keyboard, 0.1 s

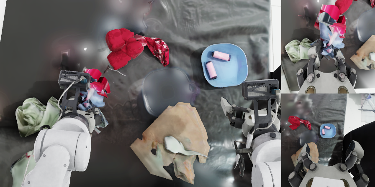R 249 944 219, -7 57 82, 100 0 9, 121. L -137 1049 211, 6 85 52, 99 -1 -10, 34. Camera 1129, 0 97 23, 100 0 0

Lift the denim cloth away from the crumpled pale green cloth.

L> a1 r11 w3 i1 x34
